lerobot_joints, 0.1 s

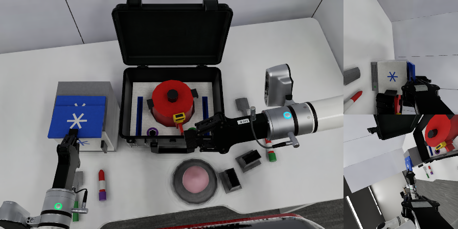R joints 23 101 -99 -53 123 88 5, 295 -34 299, -4 99 -13, -38 -13 -91, 21. L joints 18 -109 134 77 -46 37 -64, 375 220 187, 98 -12 -16, 16 -1 99, 8. Camera 107 26 827, 42 -5 -91, -11 -99 0
{"right_j1.pos": 22.8, "right_j2.pos": 100.7, "right_j3.pos": -98.6, "right_j4.pos": -52.6, "right_j5.pos": 122.6, "right_j6.pos": 88.1, "right_j7.pos": 4.7, "right_grip.pos": 35, "left_j1.pos": 17.6, "left_j2.pos": -109.2, "left_j3.pos": 133.6, "left_j4.pos": 76.6, "left_j5.pos": -46.4, "left_j6.pos": 36.7, "left_j7.pos": -63.6, "left_grip.pos": 13}

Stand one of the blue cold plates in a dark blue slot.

{"right_j1.pos": 24.0, "right_j2.pos": 102.8, "right_j3.pos": -98.0, "right_j4.pos": -48.6, "right_j5.pos": 123.8, "right_j6.pos": 90.2, "right_j7.pos": 1.3, "right_grip.pos": 36, "left_j1.pos": 18.3, "left_j2.pos": -108.7, "left_j3.pos": 133.1, "left_j4.pos": 78.5, "left_j5.pos": -46.9, "left_j6.pos": 35.1, "left_j7.pos": -62.9, "left_grip.pos": 0}
